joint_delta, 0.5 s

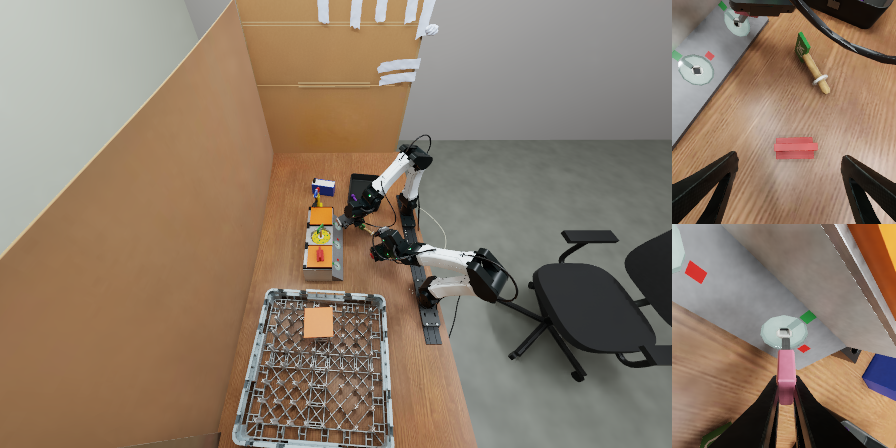R joints 30 93 51 -28 27 -14, 328 -153 73, 48 -25 -84, 49 -71 50, 11. L joints -43 63 26 -12 15 17, 182 21 104, 30 -62 -73, -90 -43 0, 81. Camera 379 622 1060, 0 -61 -79, -100 0 0

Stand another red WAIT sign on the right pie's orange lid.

R500500500501500500489 L448547450598442434501
